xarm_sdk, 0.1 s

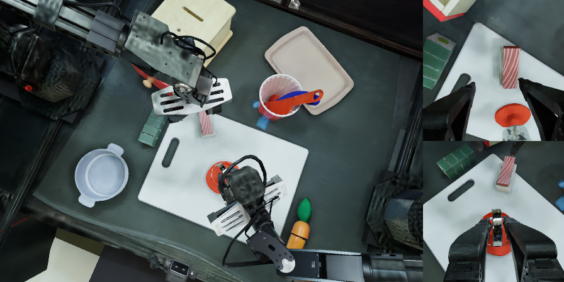R -72 -15 129, 46 60 -65, 77 -63 -4, 12. L 30 102 96, 1 2 -100, 57 -82 -1, 53. Camera -100 15 697, 14 4 -99, 37 -93 1
right.set_servo_cartesian([-72.1, -15.2, 128.7, -176.2, -49.2, 47.8])
right.set_gripper_position(160)
left.set_servo_cartesian([29.6, 101.8, 95.6, -179.3, -0.9, 34.6])
left.set_gripper_position(739)

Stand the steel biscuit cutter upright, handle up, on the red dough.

right.set_servo_cartesian([-73.3, -21.0, 106.1, -180.6, -48.9, 51.2])
right.set_gripper_position(0)
left.set_servo_cartesian([35.6, 90.0, 99.9, -180.1, -0.4, 34.4])
left.set_gripper_position(754)
